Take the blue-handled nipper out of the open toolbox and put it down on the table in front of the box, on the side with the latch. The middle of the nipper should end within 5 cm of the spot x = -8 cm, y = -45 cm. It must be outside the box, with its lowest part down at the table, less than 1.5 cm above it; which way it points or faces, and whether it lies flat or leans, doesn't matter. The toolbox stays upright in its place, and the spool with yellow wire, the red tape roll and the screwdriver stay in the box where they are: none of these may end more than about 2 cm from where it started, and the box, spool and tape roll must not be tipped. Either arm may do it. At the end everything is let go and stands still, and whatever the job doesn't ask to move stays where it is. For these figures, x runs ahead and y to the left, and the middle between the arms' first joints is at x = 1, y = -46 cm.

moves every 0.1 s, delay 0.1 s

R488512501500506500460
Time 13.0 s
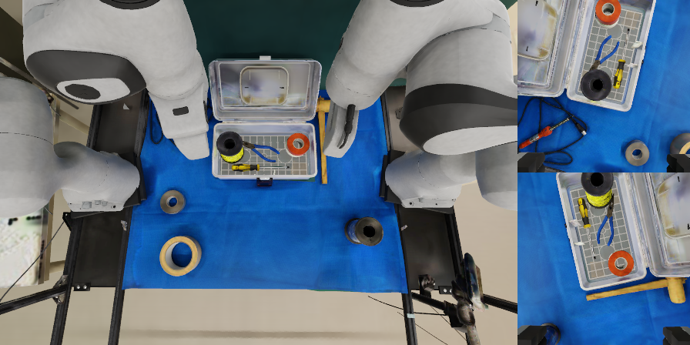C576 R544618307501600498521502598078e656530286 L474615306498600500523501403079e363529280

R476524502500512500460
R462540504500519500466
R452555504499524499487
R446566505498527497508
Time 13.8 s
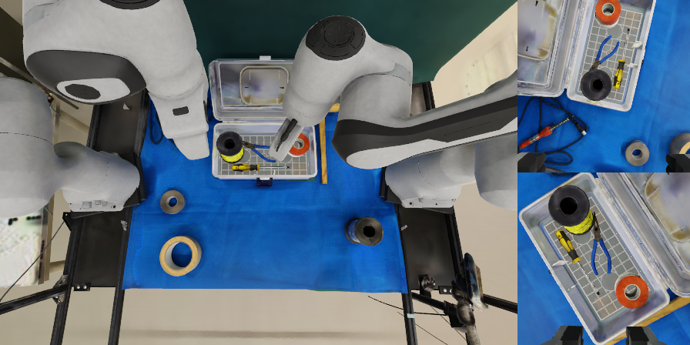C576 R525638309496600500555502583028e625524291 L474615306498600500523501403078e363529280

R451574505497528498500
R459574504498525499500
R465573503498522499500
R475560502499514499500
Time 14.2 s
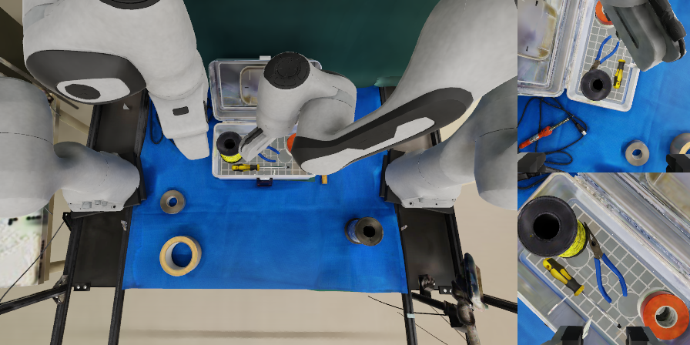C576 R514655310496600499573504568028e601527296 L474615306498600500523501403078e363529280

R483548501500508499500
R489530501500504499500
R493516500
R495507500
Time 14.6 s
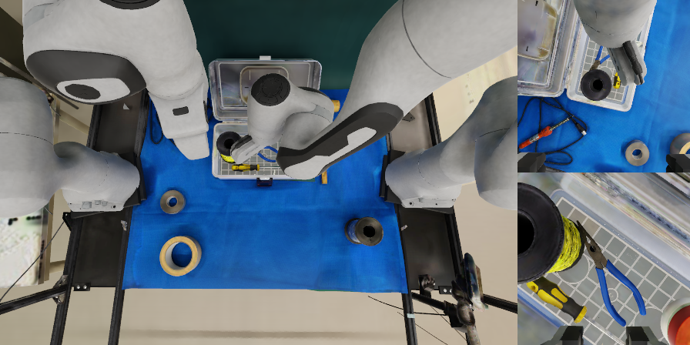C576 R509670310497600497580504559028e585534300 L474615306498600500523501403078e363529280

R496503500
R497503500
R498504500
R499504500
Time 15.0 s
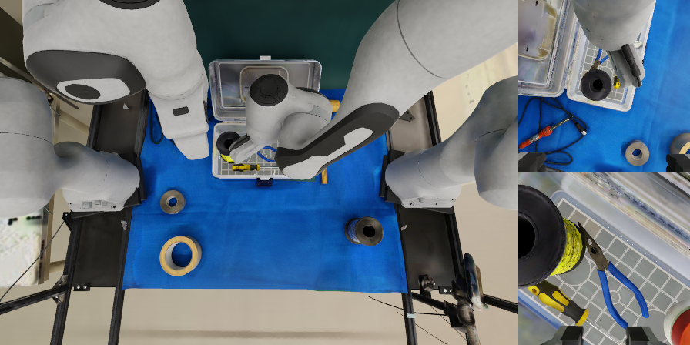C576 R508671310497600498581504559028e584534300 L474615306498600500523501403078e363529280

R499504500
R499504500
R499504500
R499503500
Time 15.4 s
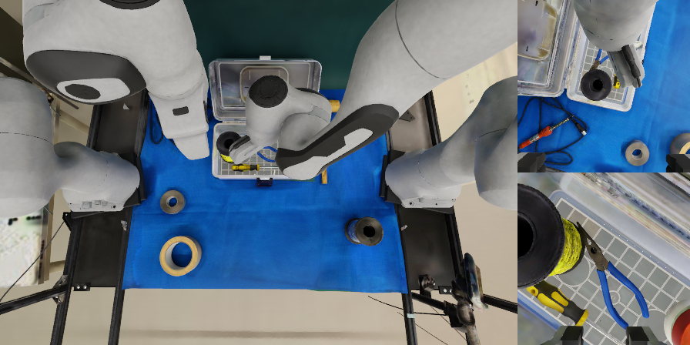C576 R508671310497600498581503558028e584535300 L474615306498600500523501403078e363529280

hold
hold
hold
hold
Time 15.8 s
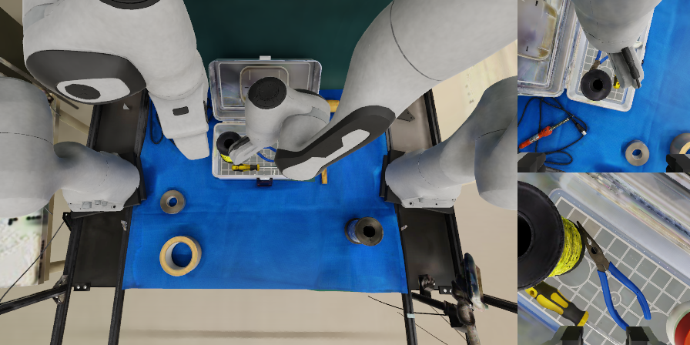C576 R508672310497600498581503558028e583535300 L474615306498600500523501403078e363529280

hold
R501508500
R501517500499500500500
R502529500
R502540500
R501544500
R499545501
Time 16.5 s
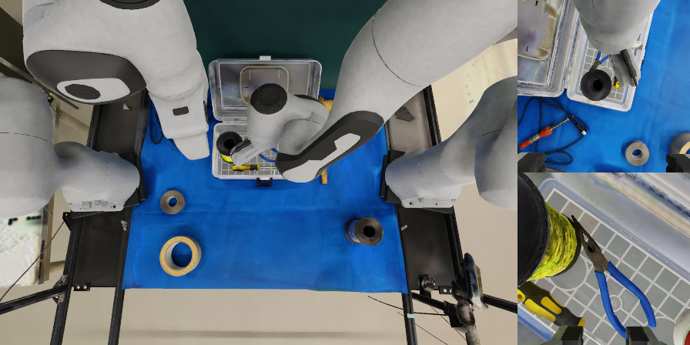C576 R509679310497600498581504558028e578539301 L474615306498600500523501403078e363529280

R497537501
R497529501
R496519501
R497512501
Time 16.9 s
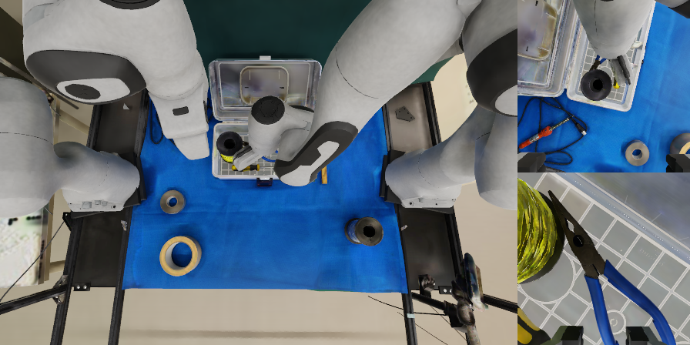C576 R509690310498600497582503558028e570545303 L474615306498600500523501403078e363529280

R497505501
R498502501
hold
hold
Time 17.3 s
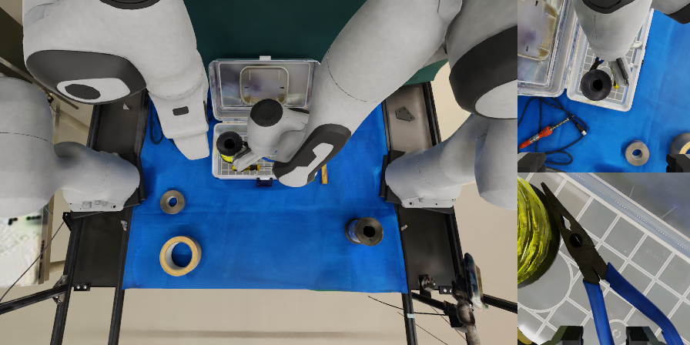C576 R509693310498600497582503558028e568547304 L474615306498600500523501403078e363529280

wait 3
R500501500
hold
R500502500
hold
hold
R500502501
hold
R500502500
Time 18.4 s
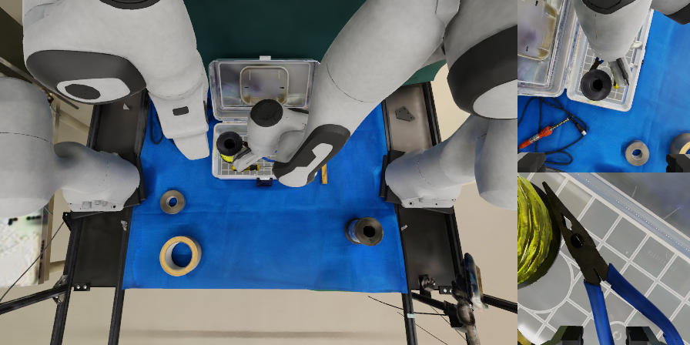C576 R508693310497600497581504558028e568548304 L474615306498600500523501403078e363529280

hold
R500502500
hold
hold
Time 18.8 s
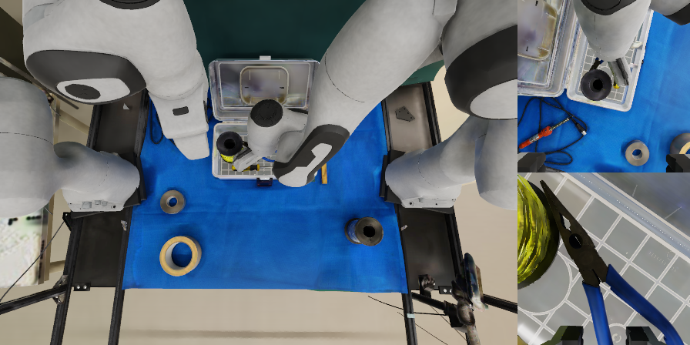C576 R508693310497600497581504559028e568548304 L474615306498600500523501403078e363529280

R500501500
R500501500499501500472
R500501500499501500472
R500500500500501500487
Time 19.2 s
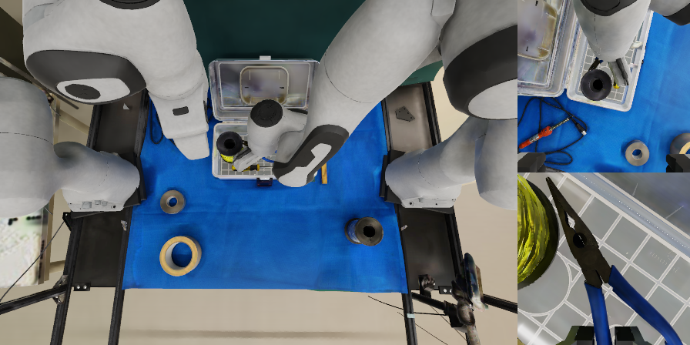C576 R508694311497600497581504559012e567548304 L474615306498600500523501403078e363529280

R500500499500501500491
R499500499500501500491
R499499499500500500491
hold
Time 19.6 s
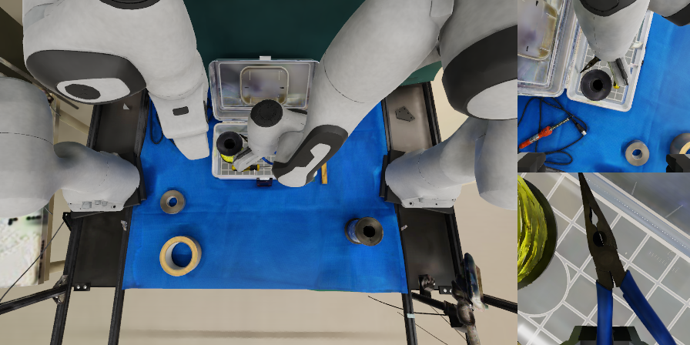C576 R508694311498600497581504558010e567548304 L474615306498600500523501403078e363529280

hold
R500494498
R501489497
R503479496
R505469494
R510453490
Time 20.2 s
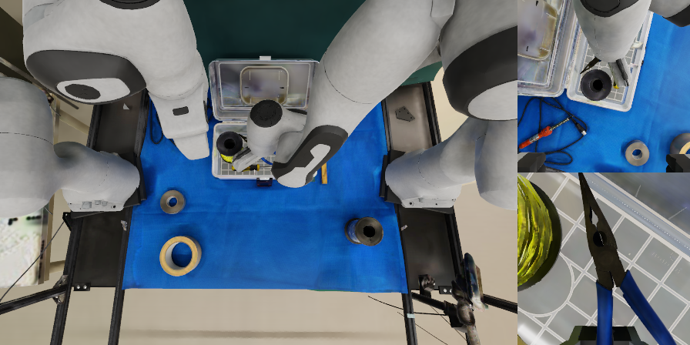C576 R508694310497600497581504558010e567548304 L474615306498600500523501403078e363529280

R517441486
R524433483
R530430481
R529439484
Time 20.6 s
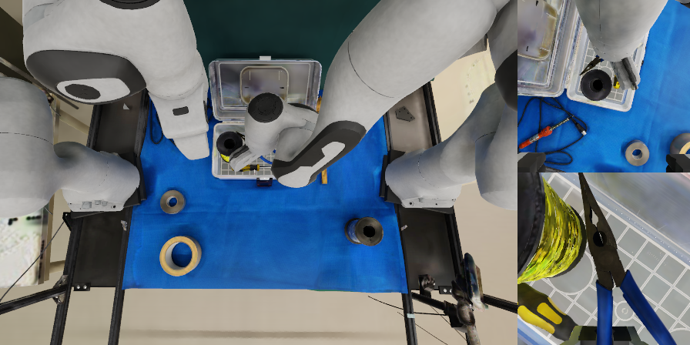C576 R507684308496600497581505559010e574542301 L474615306498600500523501403078e363529280

R527449488
R522466492
R519480495500503498491
R516490496500503498491
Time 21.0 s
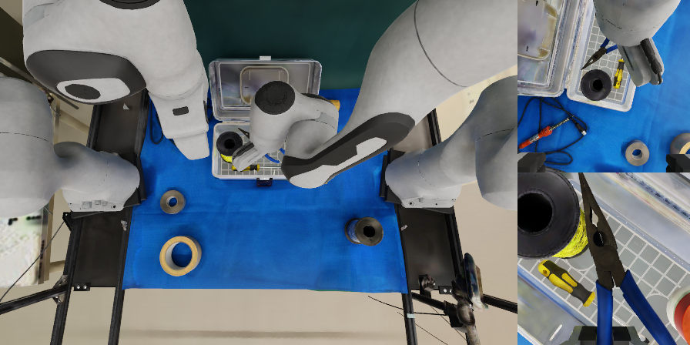C576 R510668305496600497580505560010e588532297 L474615306498600500523501403078e363529280

R515495496500503498491
R513496496500503498491
R513495497500503498491
R511494497
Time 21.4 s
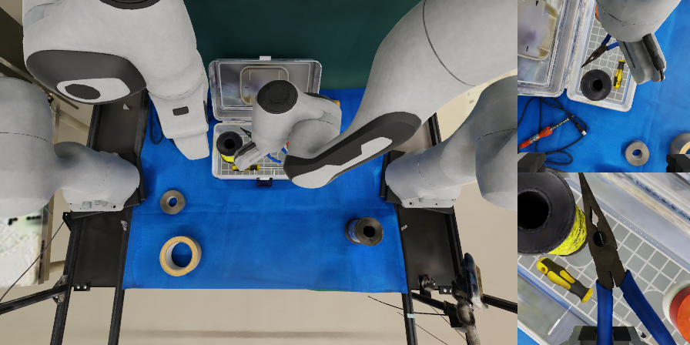C576 R511668305496600497580505559010e589532297 L474615306498600500523501403078e363529280

R508493498
R505494499
R502496500
hold
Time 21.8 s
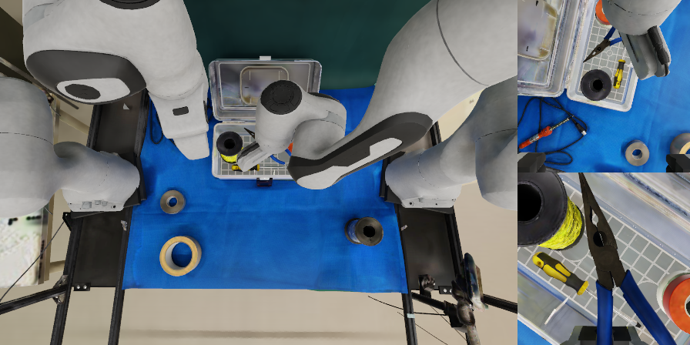C576 R514666304498600497582504558010e592531297 L474615306498600500523501403078e363529280

R499501502
R499503502
R499503502
R499503502
R498503502
R498503502
R498503502
R498503501
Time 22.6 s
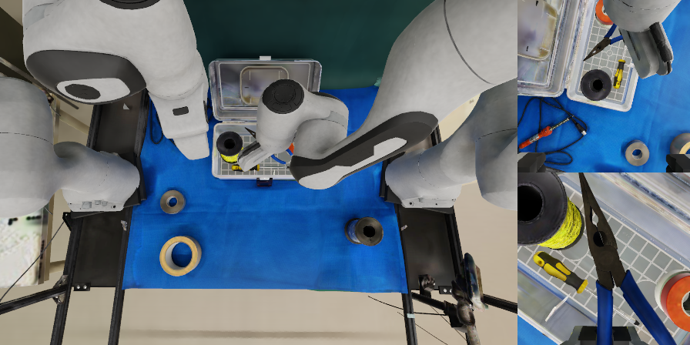C576 R514665304497600497582504558010e593530296 L474615306498600500523501403078e363529280

R498503501
R498503500
R498502500
R497501500
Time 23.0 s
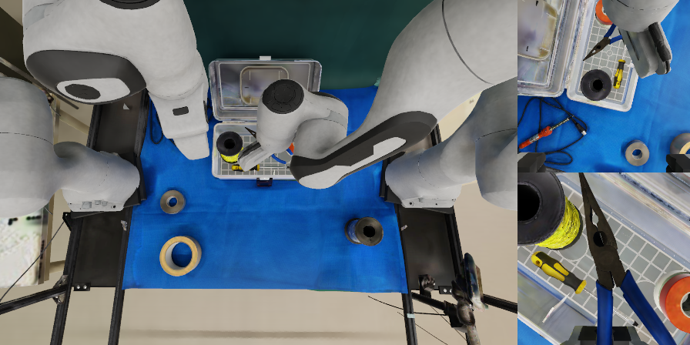C576 R515666304498600497582503558010e592530297 L474615306498600500523501403078e363529280

R497500500
R497500500
R497500500
R498500500
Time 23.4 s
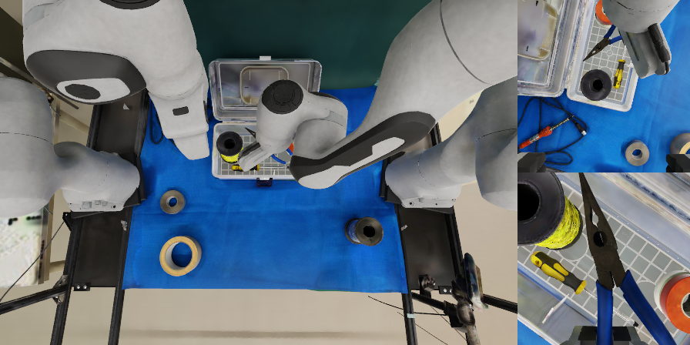C576 R515666304498600497581503558010e592530297 L474615306498600500523501403078e363529280

hold
hold
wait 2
R499500485
R498500470
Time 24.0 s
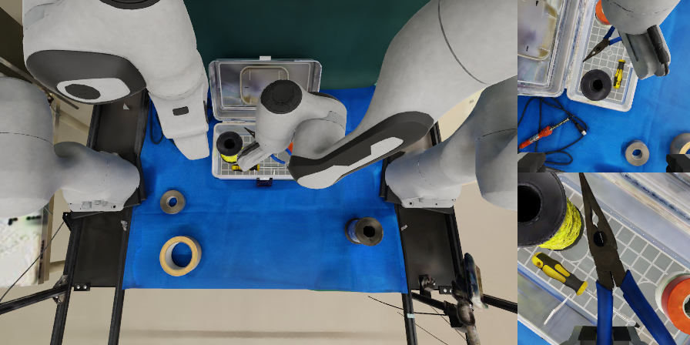C576 R514666304498600497582503558010e592530297 L474615306498600500523501403078e363529280

R497501448
R496501431
R496504422
R496508420
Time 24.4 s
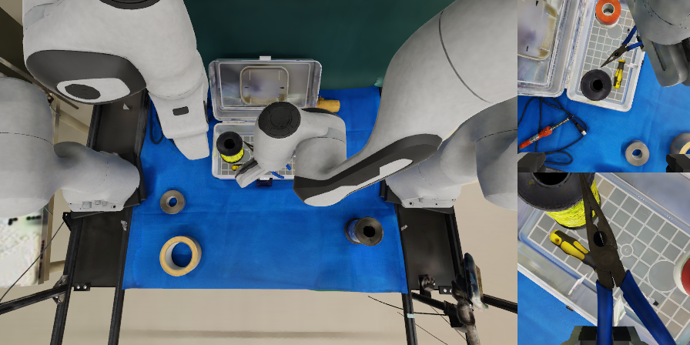C576 R513666290498600497582503557010e591531293 L474615306498600500523501403078e363529280

R495519425
R494529431
R494545446
R494556459
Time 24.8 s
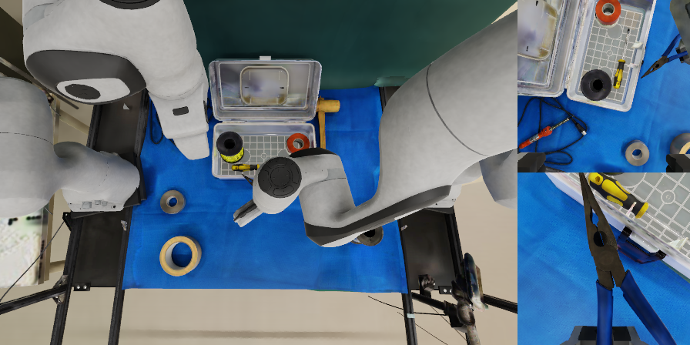C576 R513670267497600497582504558010e586533287 L474615306498600500523501403078e363529280

R495557477
R494553490
R494540498
R494529501
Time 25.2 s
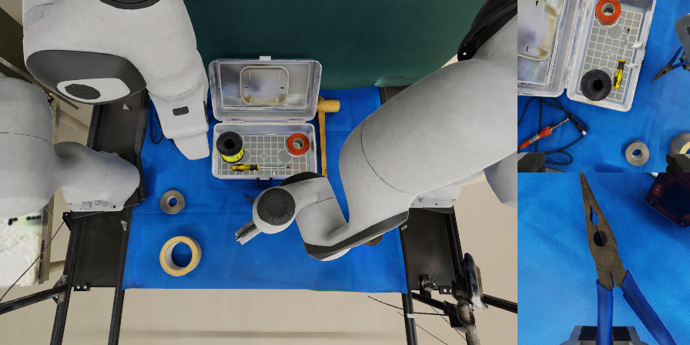C576 R513686258499600496582503558010e574542282 L474615306498600500523501403078e363529280

R494518501
R495511500
R496506500
R497505500
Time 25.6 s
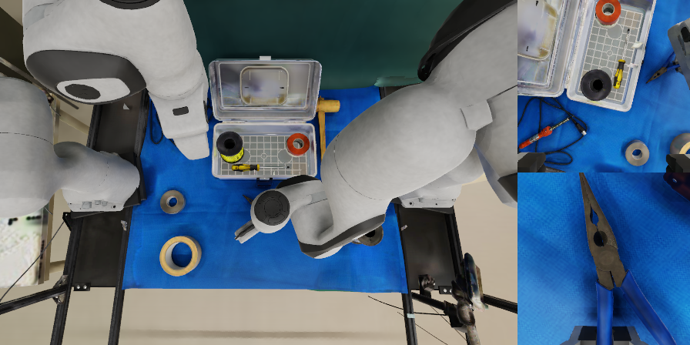C576 R512693258499600496582503557010e568547281 L474615306498600500523501403078e363529280

R498502501
R498501502
R498500502
R498499502
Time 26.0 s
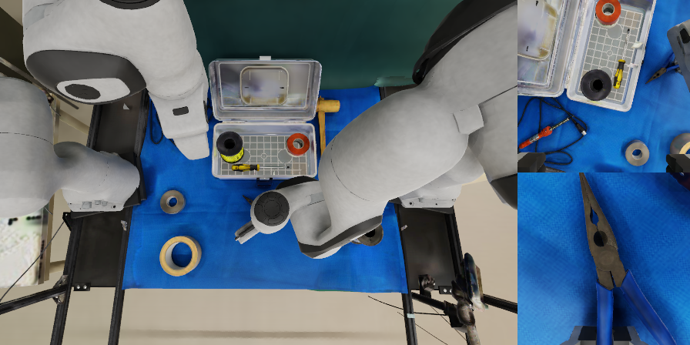C576 R512694258499600496582503557010e567548280 L474615306498600500523501403078e363529280

R498499501
R498499501
hold
hold
R500501500
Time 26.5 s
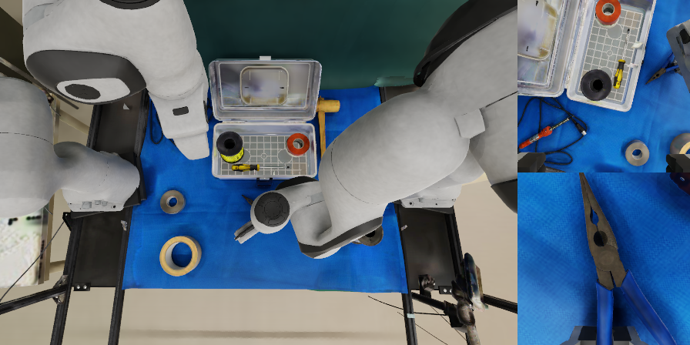C576 R512694258498600497582503558010e567548280 L474615306498600500523501403078e363529280

R500502501
R500502501500500500519
R500502501500500500519
R500502501500500500518
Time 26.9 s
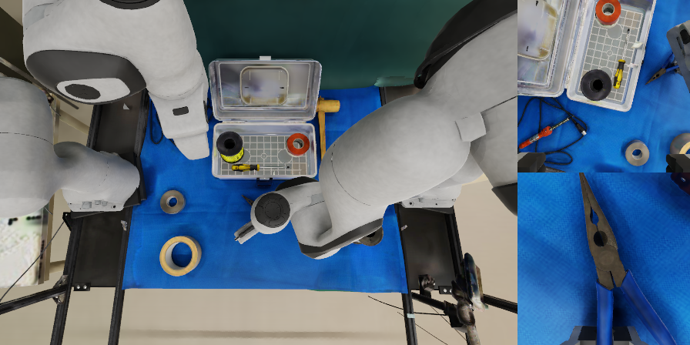C576 R512694258498600497581503558010e567549279 L474615306498600500523501403078e363529280

R501502500
R501502501
R501502500
R501502500
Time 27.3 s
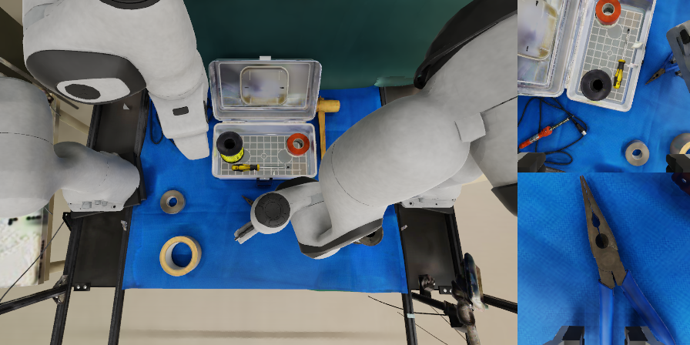C576 R511694258497600497581504558027e567549279 L474615306498600500523501403078e363529280

hold
R500495500
R500489500
R500473500
R500457500
R502439501
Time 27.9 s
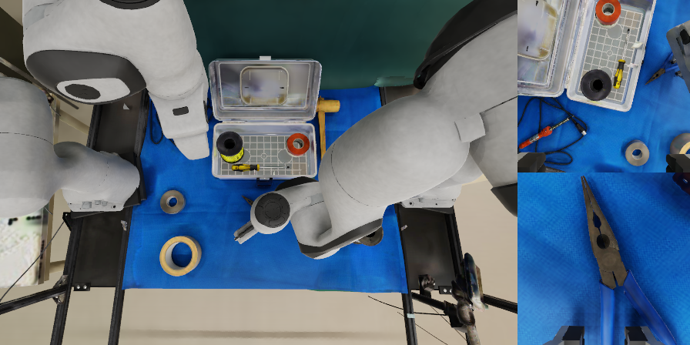C576 R511694258497600497581504558027e567549279 L474615306498600500523501403078e363529280

R505426501
R510430502
R514439504
R517460505
